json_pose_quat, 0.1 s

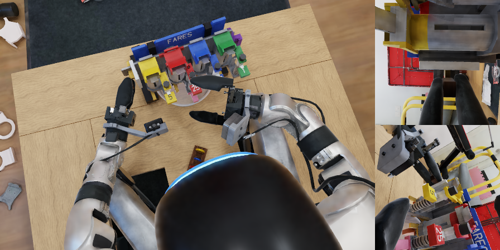R 285 -55 376, 54 83 -8, 46 -21 86, 85. L 389 66 325, 83 -55 4, 4 0 -100, 12. Camera 118 34 942, 21 -9 -97, -38 -92 0
{"right": {"position": [0.285, -0.055, 0.376], "rotation": [0.018, 0.386, 0.627, 0.677], "gripper": 0.085}, "left": {"position": [0.389, 0.066, 0.325], "rotation": [0.349, -0.321, 0.615, -0.630], "gripper": 0.012}}

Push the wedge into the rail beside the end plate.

{"right": {"rotation": [0.018, 0.386, 0.626, 0.677]}, "left": {"position": [0.395, 0.066, 0.325], "rotation": [0.348, -0.324, 0.613, -0.631], "gripper": 0.000}}
